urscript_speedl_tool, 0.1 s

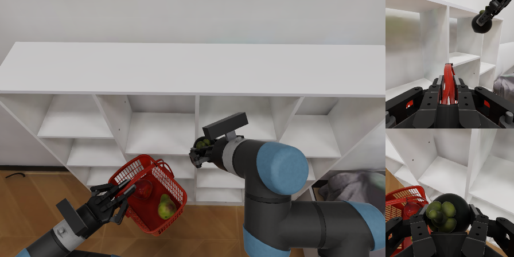R 32 564 310, -38 75 54, 87 9 48, 54. L -184 669 239, 71 6 70, 70 0 -71, 15. Camera 971, 0 84 55, 100 0 0

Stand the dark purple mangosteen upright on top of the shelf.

speedl(in_tool([0.209, 0.178, -0.114, -0.33, 0.17, 0.38]), a=5) # right
rq_move(211) # right
speedl(in_tool([0.000, 0.000, 0.000, 0.00, 0.00, 0.00]), a=5) # left
rq_move(255) # left
